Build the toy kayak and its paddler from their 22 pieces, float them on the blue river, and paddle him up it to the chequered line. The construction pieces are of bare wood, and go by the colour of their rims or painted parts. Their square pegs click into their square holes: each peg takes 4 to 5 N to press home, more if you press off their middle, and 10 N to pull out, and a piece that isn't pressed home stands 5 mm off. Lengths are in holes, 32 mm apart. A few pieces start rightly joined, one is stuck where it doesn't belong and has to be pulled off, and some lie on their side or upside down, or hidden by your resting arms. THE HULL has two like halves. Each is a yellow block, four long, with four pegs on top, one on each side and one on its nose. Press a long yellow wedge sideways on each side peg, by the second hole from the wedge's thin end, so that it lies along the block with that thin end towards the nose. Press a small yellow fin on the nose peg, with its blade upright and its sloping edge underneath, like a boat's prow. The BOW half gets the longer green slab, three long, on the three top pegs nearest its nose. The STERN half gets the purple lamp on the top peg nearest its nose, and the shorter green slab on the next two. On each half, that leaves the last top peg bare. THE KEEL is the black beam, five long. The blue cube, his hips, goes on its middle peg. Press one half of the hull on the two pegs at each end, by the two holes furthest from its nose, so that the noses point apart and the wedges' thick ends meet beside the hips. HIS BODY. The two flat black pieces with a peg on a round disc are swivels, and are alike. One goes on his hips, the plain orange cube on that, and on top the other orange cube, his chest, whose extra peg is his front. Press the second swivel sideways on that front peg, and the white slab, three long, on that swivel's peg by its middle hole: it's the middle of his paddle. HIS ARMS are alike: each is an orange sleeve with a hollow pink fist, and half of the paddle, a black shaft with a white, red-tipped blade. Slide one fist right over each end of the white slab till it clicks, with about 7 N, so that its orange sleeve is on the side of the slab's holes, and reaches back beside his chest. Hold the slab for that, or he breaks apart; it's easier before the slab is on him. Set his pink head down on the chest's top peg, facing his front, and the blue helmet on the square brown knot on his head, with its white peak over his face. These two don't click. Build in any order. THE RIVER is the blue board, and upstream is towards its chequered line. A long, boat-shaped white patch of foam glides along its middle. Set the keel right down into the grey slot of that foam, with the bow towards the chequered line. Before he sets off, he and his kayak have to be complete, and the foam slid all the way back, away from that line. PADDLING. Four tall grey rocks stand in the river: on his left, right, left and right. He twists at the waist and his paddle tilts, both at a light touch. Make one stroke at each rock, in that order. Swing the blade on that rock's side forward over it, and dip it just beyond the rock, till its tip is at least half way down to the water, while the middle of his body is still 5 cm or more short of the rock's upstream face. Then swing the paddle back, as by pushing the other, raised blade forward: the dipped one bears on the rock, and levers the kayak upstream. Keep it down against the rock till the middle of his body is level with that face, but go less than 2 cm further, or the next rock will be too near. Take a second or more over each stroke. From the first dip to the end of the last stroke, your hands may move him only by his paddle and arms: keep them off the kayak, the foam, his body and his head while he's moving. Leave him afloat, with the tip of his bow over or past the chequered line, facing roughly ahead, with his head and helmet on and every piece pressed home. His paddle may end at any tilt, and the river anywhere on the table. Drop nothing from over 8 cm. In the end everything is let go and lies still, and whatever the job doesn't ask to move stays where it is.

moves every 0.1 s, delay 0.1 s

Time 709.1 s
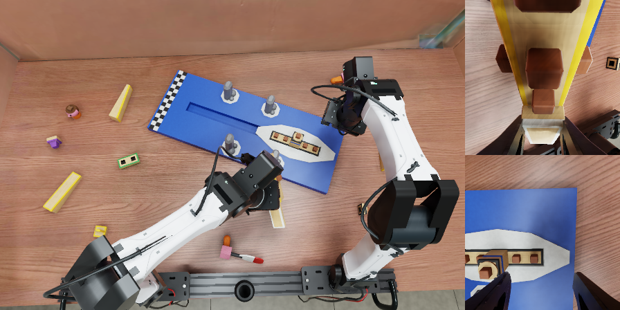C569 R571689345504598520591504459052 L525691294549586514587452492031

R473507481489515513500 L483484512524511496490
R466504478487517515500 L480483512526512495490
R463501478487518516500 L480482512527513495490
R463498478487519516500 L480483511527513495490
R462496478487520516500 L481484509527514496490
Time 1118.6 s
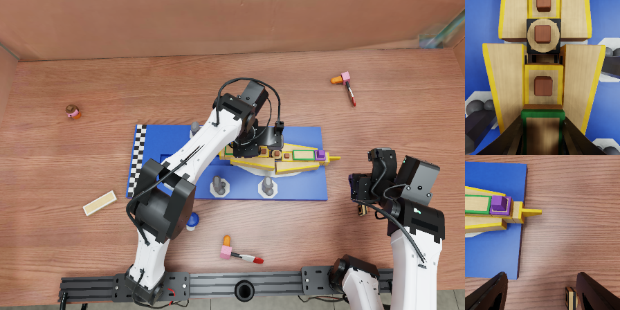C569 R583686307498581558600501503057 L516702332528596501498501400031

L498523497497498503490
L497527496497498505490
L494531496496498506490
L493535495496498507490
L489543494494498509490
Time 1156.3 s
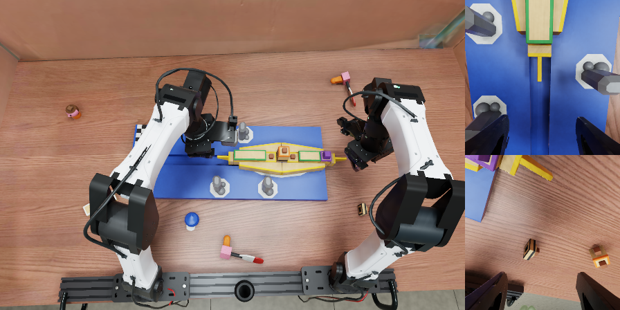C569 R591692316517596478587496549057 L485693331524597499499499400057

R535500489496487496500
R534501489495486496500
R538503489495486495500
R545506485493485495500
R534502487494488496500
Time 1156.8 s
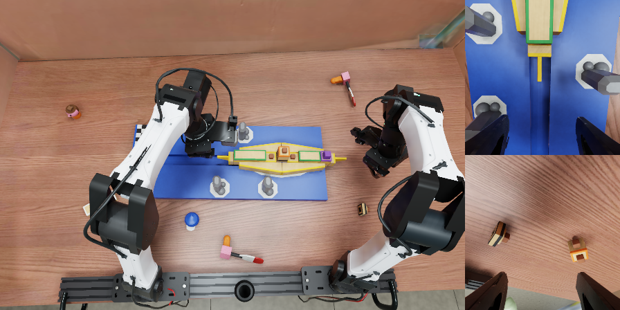C569 R606695313523594476579496561057 L485693331524597499499499400057

R533504487493487496500
R537508488492486495500
R544511484491485495500
R533508486491488496500
R531511485490487497500
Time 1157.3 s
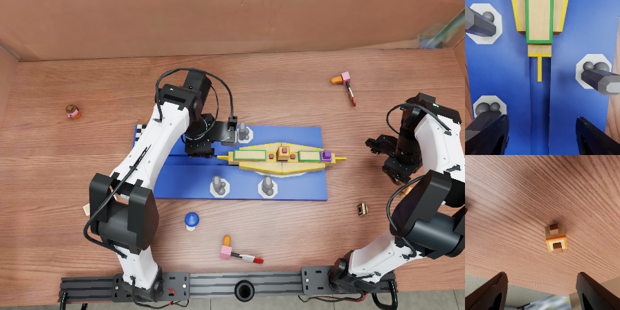C569 R620699309532592475570495571057 L485693331524597499499499400057

R534515486490487497500
R537517484489487497500
R530513484489489498500
R521507484492493499500
R516502484494497499500
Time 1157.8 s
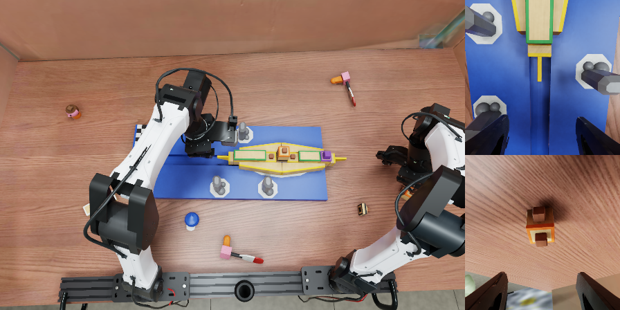C569 R629704306537589473562498578057 L485693331524597499499499400057

R512507488495498499500
R508511493496498499500
R504513496496497499500
R503513496496497500500
R503511496496497499500
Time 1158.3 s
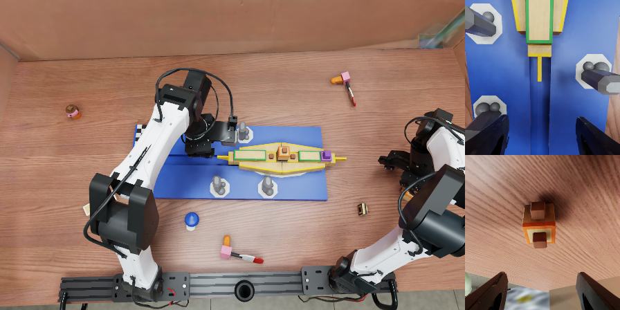C569 R632707305537589473561499579057 L485693331524597499499499400057

R503510497497497499500
R503511496496497499500
R502511496496497500500
R502508496496497500500
R502505496496498500500
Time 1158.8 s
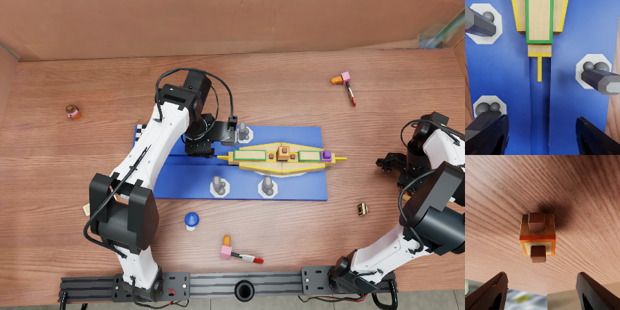C569 R632711305538588473560499580057 L485693331524597499499499400057

R502503497497498499500
R502503497497498499500
R502502497497498499500
R502501497497498499500
R502501497497498499500
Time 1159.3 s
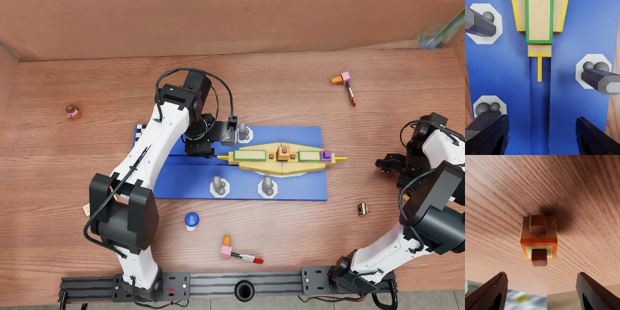C569 R632711305538588472559499580057 L485693331524597499499499400057

R502501497497498499500
R502502497497499499500
R502502497497499499500
R502502497
R501501498
R501501498
R501501498
R501501498
R501501498
hold
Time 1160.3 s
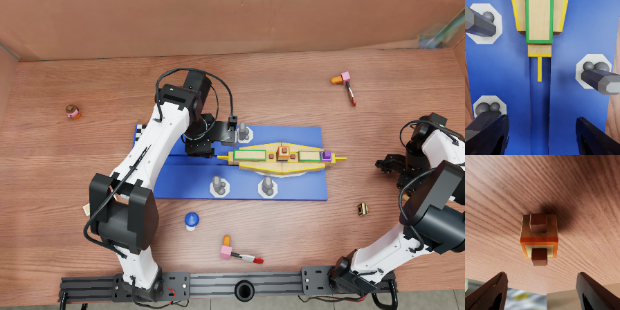C569 R632711304539588471559500581057 L485693331524597499499499400057

hold
hold
hold
hold
R500509499
R500516499501499500500
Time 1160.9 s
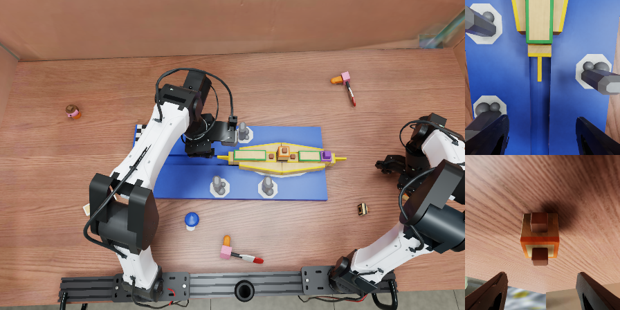C569 R633713304540587471559500581057 L485693331524597499499499400057

R500519498
R499513497
R501507497501501502500
R503503496502503502500
R502505498502502501500
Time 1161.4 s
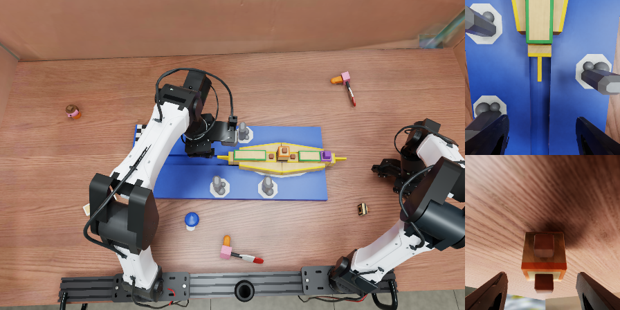C569 R632717303540587471558501582057 L485693331524597499499499400057

R501508500
R500510501
R499511501501500501500
R499510501
R499508500
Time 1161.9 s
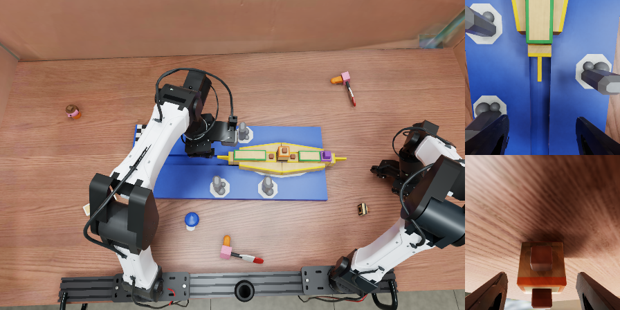C569 R632720303540587472558500582057 L485693331524597499499499400057

R500505500
R500503500
R500502501
hold
hold
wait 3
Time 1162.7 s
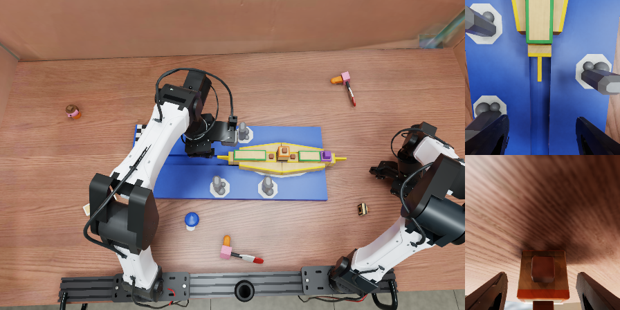C569 R633721303540587472558500582057 L485693331524597499499499400057

hold
hold
R499501500500500500460
R499501500500500500460
R500500500500500500481
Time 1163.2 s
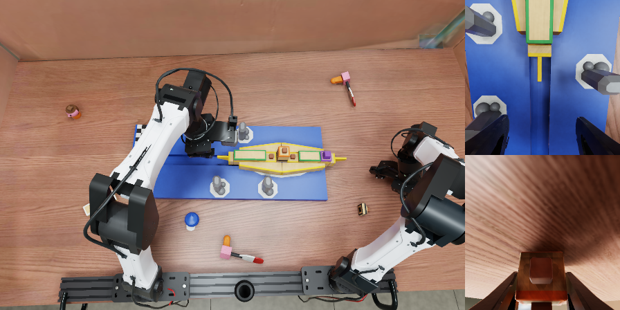C569 R632721304539588472558500582031 L485693331524597499499499400057

R500500499500500500487
R500500499500500500487
R500500499500500500487
R499481500
R499462500
R487449501503499503490
R481440511511499504490
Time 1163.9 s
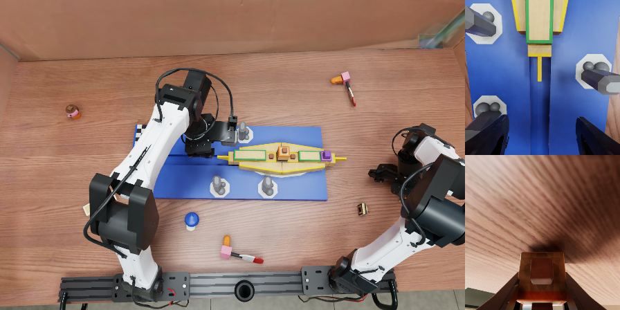C569 R629717299535587466558509581031 L485693331524597499499499400057

R470449512514498507490
R463463512514497510490
R458473509513498512490
R468482506510499509490
R464486503509499510490
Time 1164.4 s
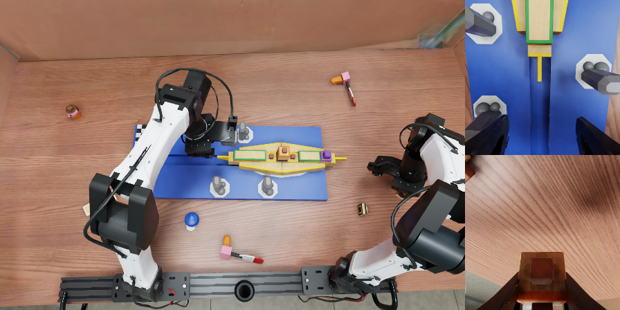C569 R617703301525594479554505584031 L485693331524597499499499400057

R459488499508499512490
R452487498508499514490
R464488500508500511490
R462490500508500511490
R458491498508499513490
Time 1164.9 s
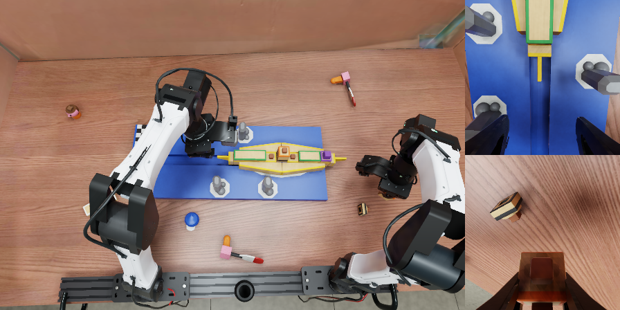C569 R602700300510598485550508586031 L485693331524597499499499400057

R450490496509499515490
R462490499508500512490
R461491498507500512490
R457493497507500513490
R450492495508499516490
